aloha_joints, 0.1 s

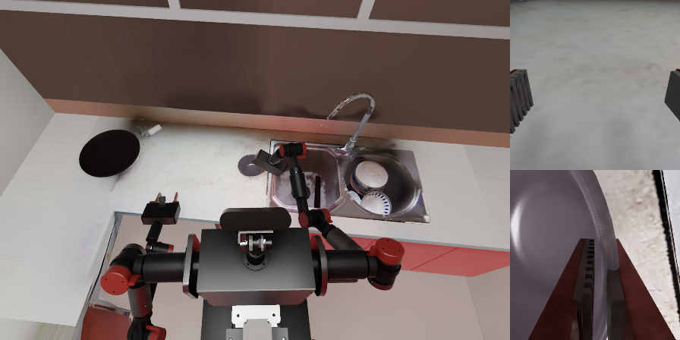R joints 151 -117 -80 -52 -12 93 35, 534 -44 272, 28 26 -93, -35 -87 -35, 5. L joints -51 -89 107 -141 27 35 -19, 396 396 282, 93 -1 -36, -1 -100 2, 70. Camera -189 6 1429, 53 -1 -85, -2 -100 0
[-0.885, -1.560, 1.862, -2.464, 0.474, 0.613, -0.325, 1.00, 2.631, -2.036, -1.388, -0.903, -0.203, 1.620, 0.617, 0.07]

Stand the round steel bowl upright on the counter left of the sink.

[-0.885, -1.560, 1.862, -2.464, 0.474, 0.613, -0.325, 1.00, 2.660, -2.131, -1.418, -0.750, -0.227, 1.483, 0.728, 0.00]
